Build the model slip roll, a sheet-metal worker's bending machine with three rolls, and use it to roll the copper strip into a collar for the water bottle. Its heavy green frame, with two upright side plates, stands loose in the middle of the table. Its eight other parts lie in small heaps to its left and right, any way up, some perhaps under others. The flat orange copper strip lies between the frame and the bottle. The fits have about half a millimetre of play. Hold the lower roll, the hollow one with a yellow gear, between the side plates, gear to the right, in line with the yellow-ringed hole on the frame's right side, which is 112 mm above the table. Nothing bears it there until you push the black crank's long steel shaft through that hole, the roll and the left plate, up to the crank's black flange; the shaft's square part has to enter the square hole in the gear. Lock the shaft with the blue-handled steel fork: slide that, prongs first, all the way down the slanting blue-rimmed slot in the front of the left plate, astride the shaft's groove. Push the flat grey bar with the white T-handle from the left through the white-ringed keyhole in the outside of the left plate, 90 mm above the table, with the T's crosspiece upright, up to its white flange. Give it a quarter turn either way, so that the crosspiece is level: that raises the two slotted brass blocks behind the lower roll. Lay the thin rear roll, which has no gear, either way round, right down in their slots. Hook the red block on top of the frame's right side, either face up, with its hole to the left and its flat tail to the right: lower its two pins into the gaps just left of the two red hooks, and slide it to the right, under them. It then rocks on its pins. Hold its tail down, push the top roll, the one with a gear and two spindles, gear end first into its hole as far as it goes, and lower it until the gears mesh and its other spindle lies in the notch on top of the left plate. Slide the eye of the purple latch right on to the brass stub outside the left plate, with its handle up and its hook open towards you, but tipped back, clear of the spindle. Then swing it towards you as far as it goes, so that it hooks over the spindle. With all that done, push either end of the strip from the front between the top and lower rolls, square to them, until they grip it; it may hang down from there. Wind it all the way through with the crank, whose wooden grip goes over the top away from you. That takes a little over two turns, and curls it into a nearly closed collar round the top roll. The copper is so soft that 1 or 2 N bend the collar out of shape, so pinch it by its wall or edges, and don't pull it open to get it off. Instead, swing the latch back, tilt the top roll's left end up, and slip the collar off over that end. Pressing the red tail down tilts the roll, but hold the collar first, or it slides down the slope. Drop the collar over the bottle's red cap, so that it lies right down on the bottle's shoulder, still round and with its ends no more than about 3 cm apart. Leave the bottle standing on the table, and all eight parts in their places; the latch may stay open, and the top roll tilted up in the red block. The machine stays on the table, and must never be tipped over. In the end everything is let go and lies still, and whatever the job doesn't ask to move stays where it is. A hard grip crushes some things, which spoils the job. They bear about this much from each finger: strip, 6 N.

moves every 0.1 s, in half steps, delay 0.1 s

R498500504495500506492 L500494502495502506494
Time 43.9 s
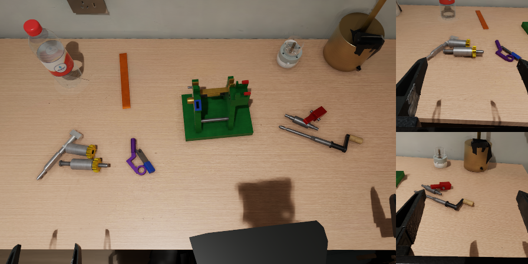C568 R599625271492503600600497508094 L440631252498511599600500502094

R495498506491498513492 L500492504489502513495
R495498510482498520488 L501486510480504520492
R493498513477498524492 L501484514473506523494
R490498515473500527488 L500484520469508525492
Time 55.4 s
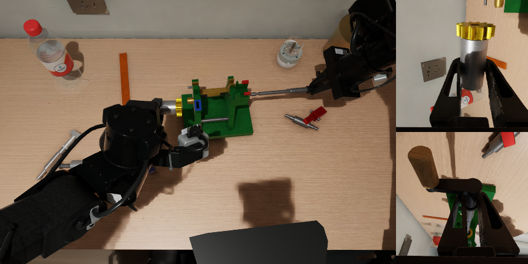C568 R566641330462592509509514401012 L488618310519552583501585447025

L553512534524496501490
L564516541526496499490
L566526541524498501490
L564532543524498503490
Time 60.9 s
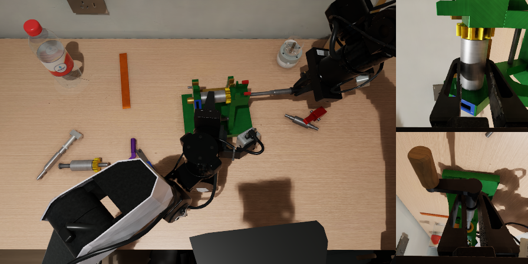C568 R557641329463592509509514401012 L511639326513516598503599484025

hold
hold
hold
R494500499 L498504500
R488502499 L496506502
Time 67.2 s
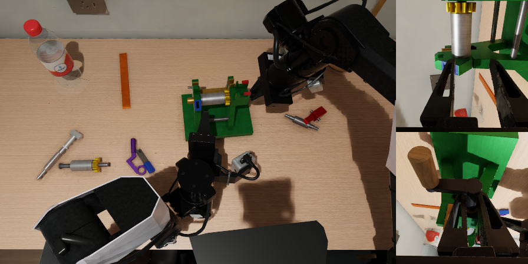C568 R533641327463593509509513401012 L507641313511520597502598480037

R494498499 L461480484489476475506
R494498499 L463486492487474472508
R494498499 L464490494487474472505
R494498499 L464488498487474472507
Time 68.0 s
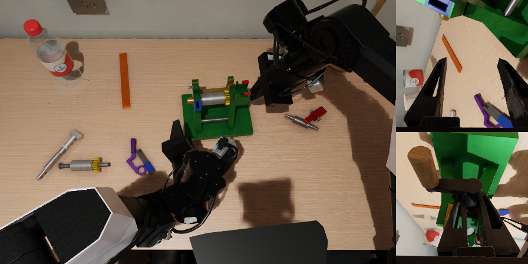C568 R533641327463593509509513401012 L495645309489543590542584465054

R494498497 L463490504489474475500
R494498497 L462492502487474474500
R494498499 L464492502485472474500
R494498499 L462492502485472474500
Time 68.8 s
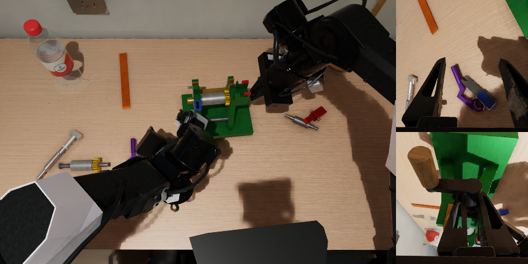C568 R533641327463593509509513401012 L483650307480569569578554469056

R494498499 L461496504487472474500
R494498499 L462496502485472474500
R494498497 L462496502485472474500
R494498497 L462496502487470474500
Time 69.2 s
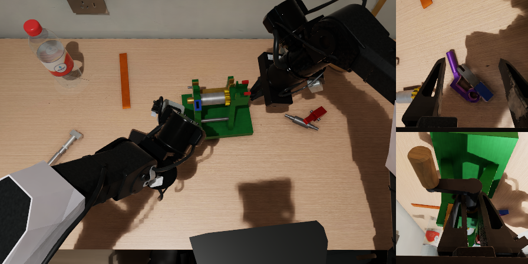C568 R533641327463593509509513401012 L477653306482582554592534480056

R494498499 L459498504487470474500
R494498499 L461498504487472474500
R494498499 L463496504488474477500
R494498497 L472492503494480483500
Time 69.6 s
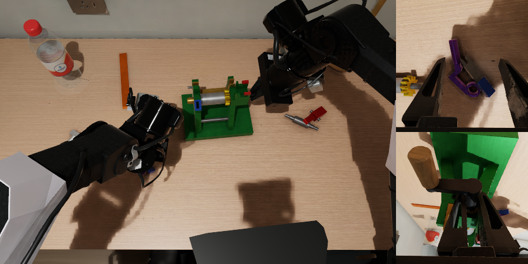C568 R533641327463593509509513401012 L471655306488591541599516494056

R494498499 L476490503495482487500
R494498499 L480492502495484487500
R494498497 L479492504495486487500
R494498499 L480494502495486487500
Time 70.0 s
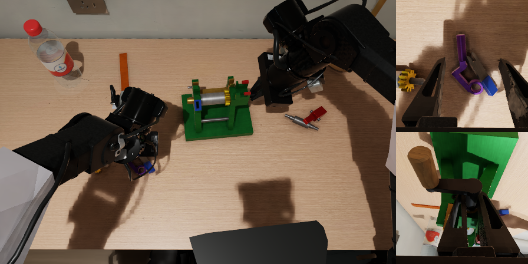C568 R533641327463593509509513401012 L469656306491593535600509501056

R494498499 L480494502495486487500
R494498497 L480496502495486487500
R494498499 L483494504497488492500
R494498499 L488492503500494498500
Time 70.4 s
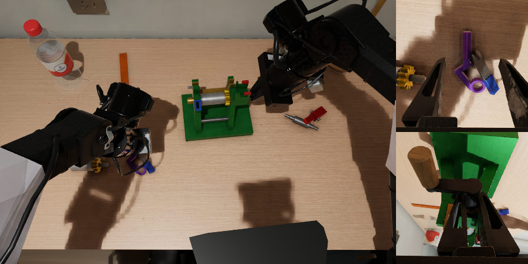C568 R533641327463593509509513401012 L466657305496595530600501509056

R494498499 L494492503
R494498499 L496492502
R494498499 L496492502
R494498497 L496492502
R494498499 L498492504
R494498499 L498494502
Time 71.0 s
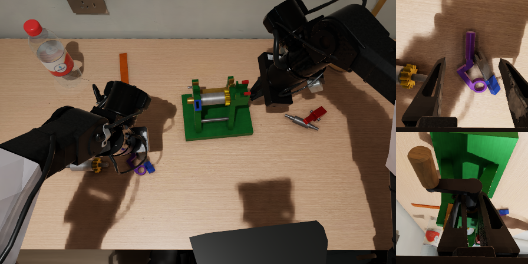C568 R533641327463593509509513401012 L465656306496595529600501510056

R494498499 L500494502
R494498497 L498496500
R494498497
R494498499
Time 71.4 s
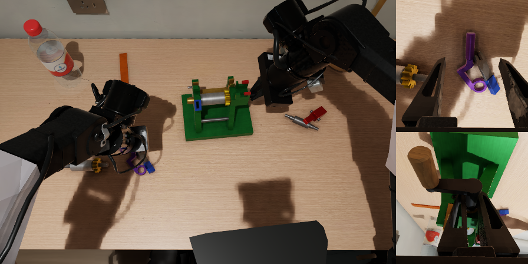C568 R533641327463593509509513401012 L465656306497595530599500510056

R494498499
R494498499
R494498497
R494498499500500502514 L499520506498500500472
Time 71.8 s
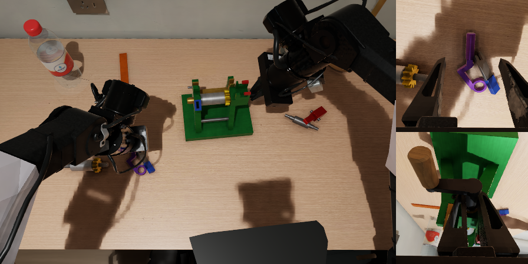C568 R533641327463593509509513401012 L465656306497595530599500510056

R494498499500500502510 L499542514498502502472
R506482499500500500507 L499554514496502502482
R524468503 L499562508492502503500
R549468497503494488509 L499560506492500503500
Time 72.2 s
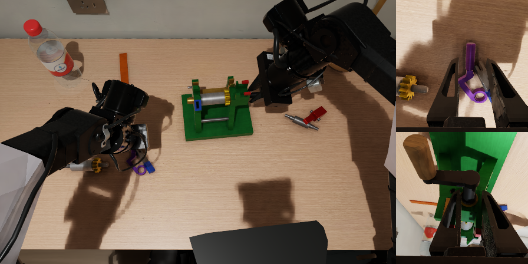C568 R532639326461592508510513401021 L465659309497595532599500510028

R573482496506490479509 L499556506494500501500
R589498495505488474514 L498542502
R594504490505486474510 L498528498494500501500
R577508490502492478506 L502518496
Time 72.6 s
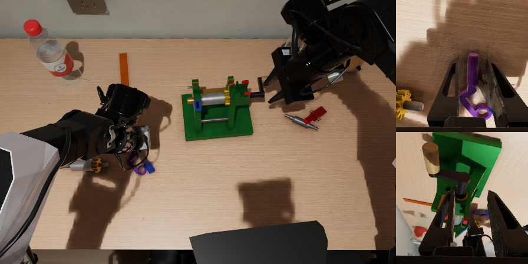C568 R542634324468595508523516404035 L464665310496595531599501510028

R575518494500490478510 L502514496
R581528499501484476509 L502514496
R578530502498490478505 L502514498
R576536506496492479510 L502512498496502500472
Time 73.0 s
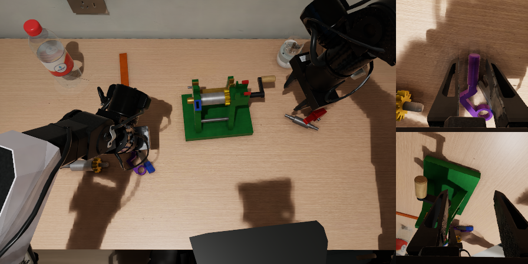C568 R554637322479598507536515408046 L464666310496595531599501510028

R577542510496488477510 L502508498498502500472
R581544513496488477505 L500504500500500500485
R573544512496488481510 L500502500500500500489
R563542511496492483509 L500502500500500500489
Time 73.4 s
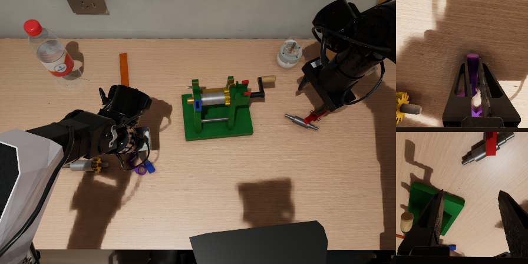C568 R565643324489599506548510413057 L465667310496595530600501510011

R555540510494494485505 L500502500500500500489
R548534507493496487500
R542526506495498489500
R536520504497498490500
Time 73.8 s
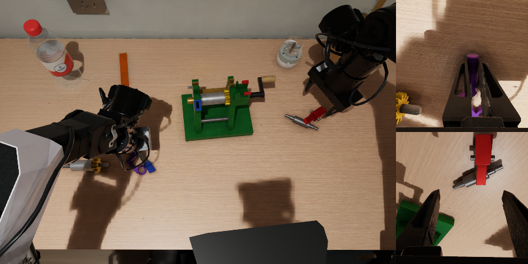C568 R572649326494600503554506416064 L465667310496595530600501510011

R534518504497500490500
R532518501495500491500
R532518501495500491500
R532516501497500492500
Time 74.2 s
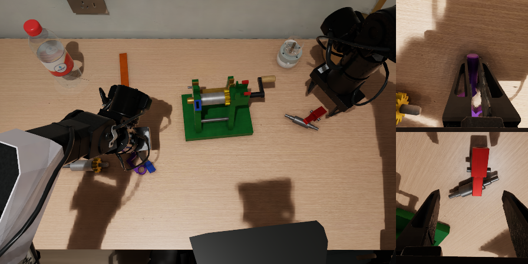C568 R574651327497600502557504418064 L465667310496595530600501510011

R532516501497500492500
R530514501497500492500
R524510501497502494500
R520506498497502494500
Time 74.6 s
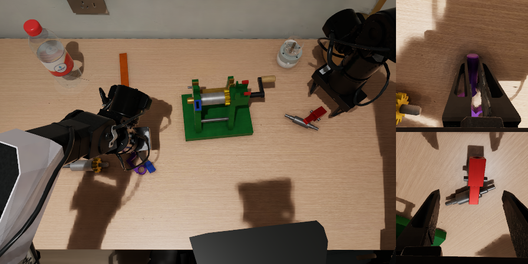C568 R577653328498600502558503419064 L465667310496595530600501510011

R520506498497502494500
R520506498497502494500
R519504496497504494500
R512502497
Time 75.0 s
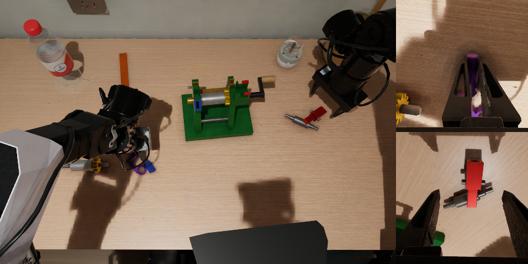C568 R578654328500600501558501419064 L465667310496595530599501510011

R508502499
R504502500
hold
hold
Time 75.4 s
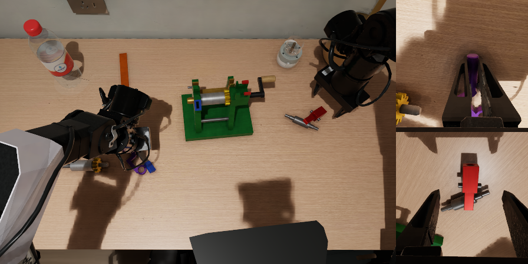C568 R579654327501600500558500418064 L465667310496595530600501510011

hold
hold
R498520498500500498472 L500478500
R494542495500500498472 L500456500
R495550493498500498483 L526440501502494498490
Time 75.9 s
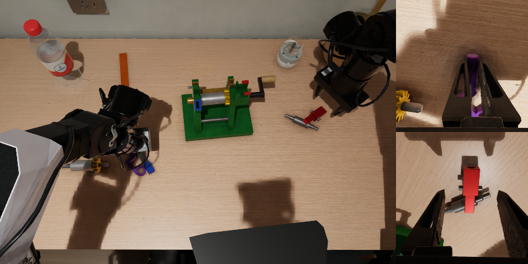C568 R579656328502600501557500418046 L464667309495596527600502510011

R495544493 L552430504506486497490
R496528498 L548444503506494497490
R496522498 L555456498506494497490
R498520500 L562462486504486496490
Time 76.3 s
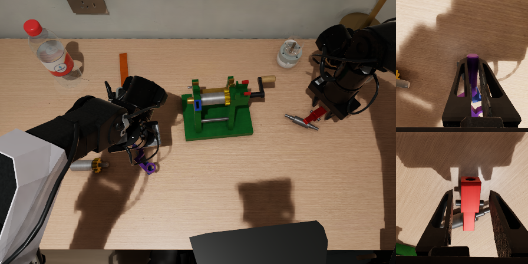C568 R579663327503600500557498418036 L471659308494596526598502518011

R498524500 L578462484504486496490
R498516498 L579486480504488498490
R498508498 L577508478504488500490
L573522474502488500490
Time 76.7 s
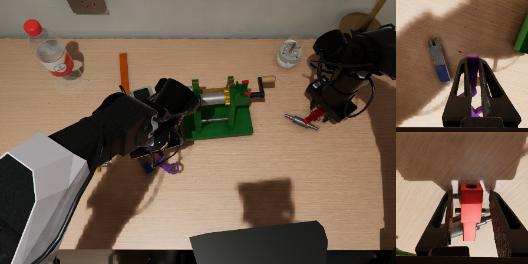C568 R579666327503600500557498418036 L483655305492596527595500530011

L548514483
L538514486504498500490
L534514487506494499490
L538516484504494498490
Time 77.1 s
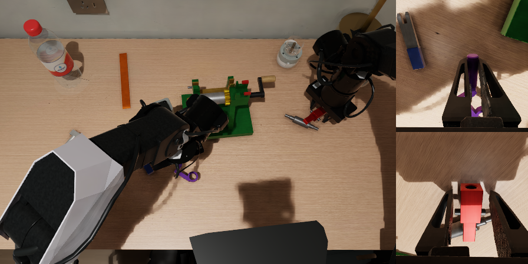C568 R579666327503600500557498418036 L491660301489596527593500536011

L528512487
R498500500500500500464 L521510492502498498490
R498500500500500500464 L516508498
R500500500500500500478 L514506498
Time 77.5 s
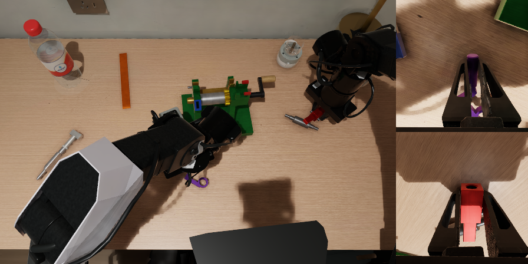C568 R579666327503600500557498418021 L496664298489596527592500539011

R500500500500500500481 L510502499504498498490
R500500500500500500481 L506502501
R500500500500500500481 L504502502
L504504502
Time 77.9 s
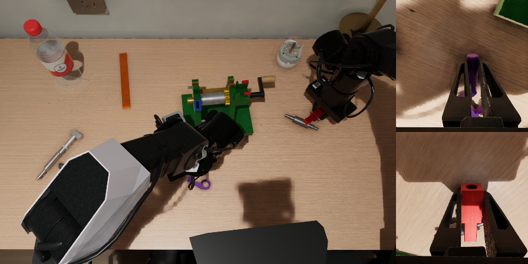C568 R579666327503600500557498418020 L497666298488595527592500540011

L502506502
L502500504
L504498502
L504498502
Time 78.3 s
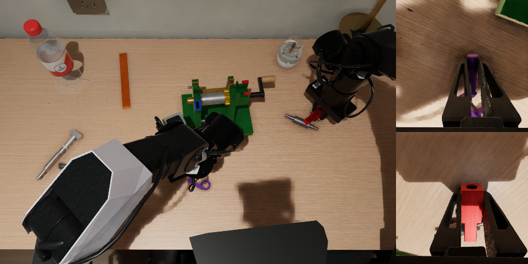C568 R579666327503600500557498418020 L497667298488595528592500540012

L504498502
L504498502
L504498502
L504498502
L504498502
R500478500 L504498502500500498514
R498456500 L504498502500500498512
R483442488506490497490 L502482496500502498509
R470436479513482495490 L501460490
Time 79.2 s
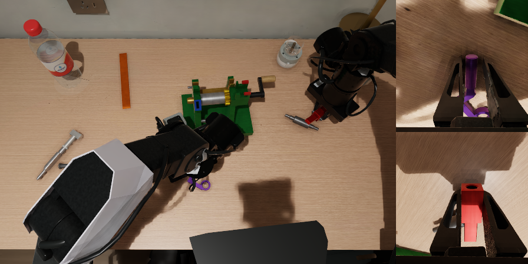C568 R579663326504600499558497419020 L497668298488595528592500540021

R458446457513474493490 L490444479503502494508
R457458447513470491490 L485432472505502487508
R468474458509476493490 L484436476506500485505
R470498465509480495490 L474434477502500482509
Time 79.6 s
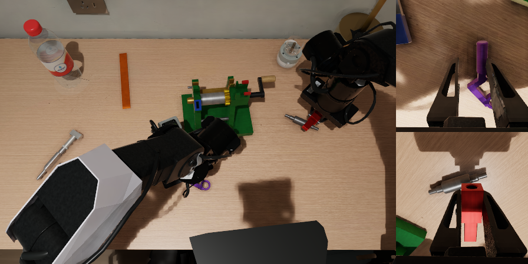C568 R572654319508599508570500429020 L494663293489596526592500539029

R469516467511478493490 L461432474496504481508
R464526456509474493490 L447428472494504481505
R468530460509476493490 L438444493489500487509
R475530467509482493490 L436466511487498495508
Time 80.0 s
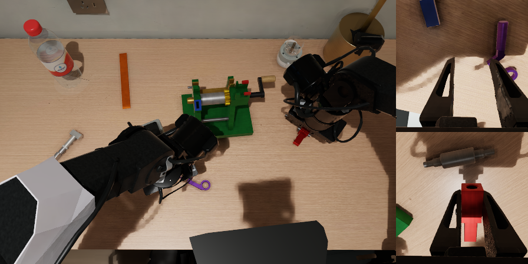C568 R565657312511598518581501441020 L486655287499599517593495535040

R479528472507484495490 L441484522488496499505
R488516481502490498490 L464488518494496499500
R493512489502494498490 L474494517496496502508
R497510494 L480502518498498504508
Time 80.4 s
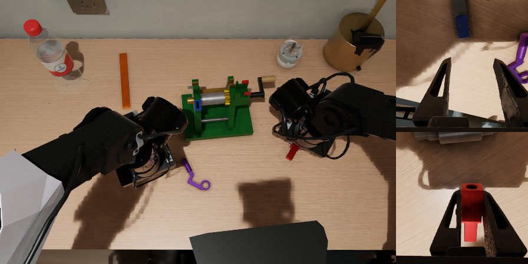C568 R562662308513597520584500447020 L478654289499599510593497537046

R495510493504494500490 L480508518497498506505
R497510494 L482506514497500506500
R498504496 L487502511
R500506500 L493498507500510502508
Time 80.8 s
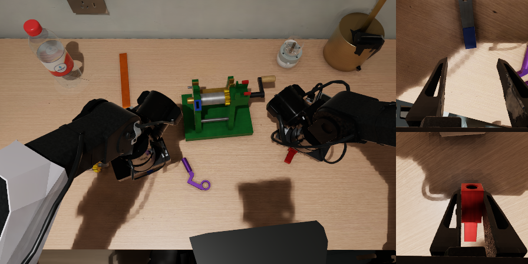C568 R561664306512597522586501449020 L475656292496600508593501537052

R500510502 L495496506500522502508
R502514502 L498494504500524502505
R502514502 L498494502500524502500
R502510502 L500494502498556504500
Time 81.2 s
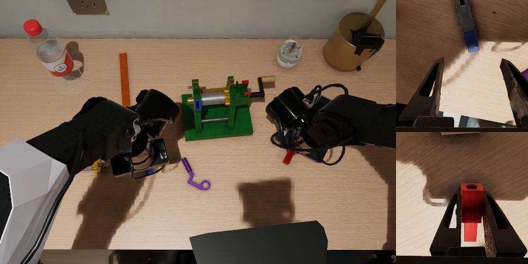C568 R561666306512597523586502449020 L475656292495600507598503521059

R502504502 L500494502497588506500
L500494504497598506500
R502498502 L500494502497598506500
R502498502 L500492502497598506500
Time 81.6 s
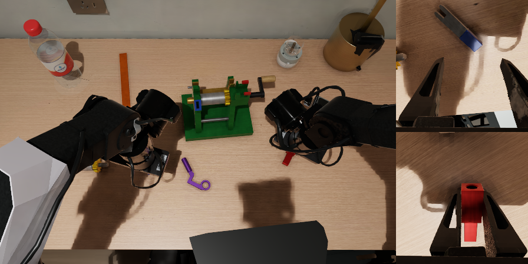C568 R561667306512597522586501449020 L475656292495600507588507453059

L500492502497598506500
L500492502497598506500
L500492502497598506500
L498492502497598506500
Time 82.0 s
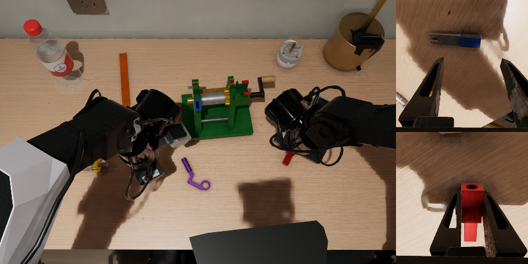C568 R561667306512597523586501449020 L475656292495600507533508406059

L498492502497598506500
L498492502497598506500
L500492502497598506500
L500492502497598506500
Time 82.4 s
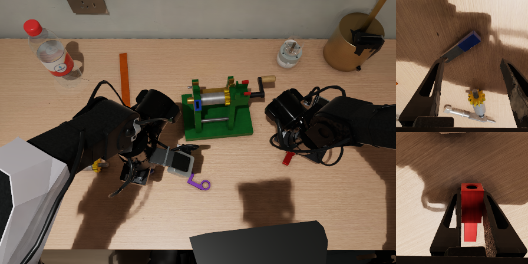C568 R561667306512597523586501449020 L475656292495600507468505405059

L500492502497598506500
L500492502498578504500
L498492502500556504500
L498492502502528502500
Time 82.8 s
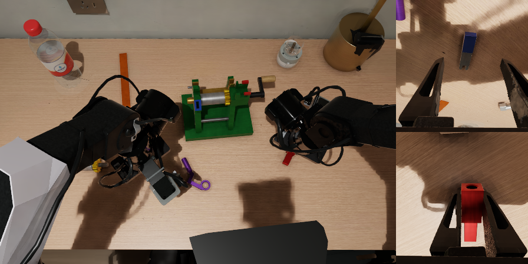C568 R561667306512597523586501449020 L475656292495600507418500442059

L500492502502506500500
L500492502
L500492502
L500492502
L500492502
L500492502
L500494502
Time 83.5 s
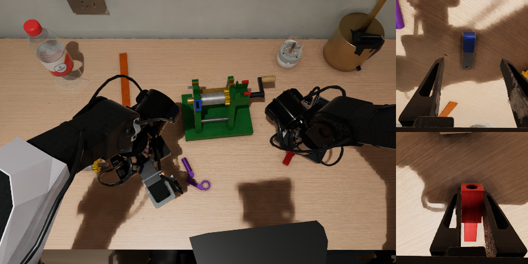C568 R561667306512597523586501449020 L475656292495600507414499449059

L500494502
L500496502
hold
hold
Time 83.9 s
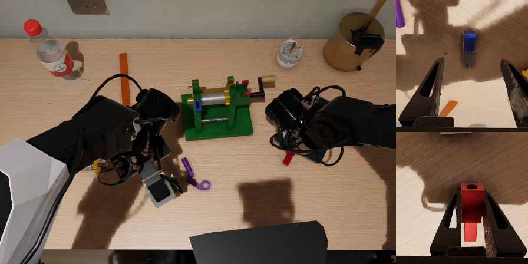C568 R561667306512597523586501449020 L475656292495600507414499449059

hold
R500500500500500498514 L498520504500500500463
R500500500500500498512 L497542510502500500463
R497484494500496500510 L495552508500500500476
R495468487500492502500 L494554503496500502494
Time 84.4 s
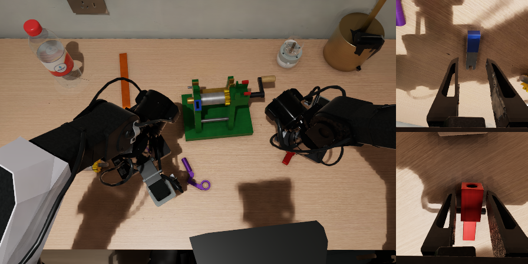C568 R562667306513597523586501449030 L475659294496599510414502448026

R498468496502480502507 L494550499
R502478504506470503507 L494548499
R505490509506466503510 L496534498
R513494509506464501507 L498520496
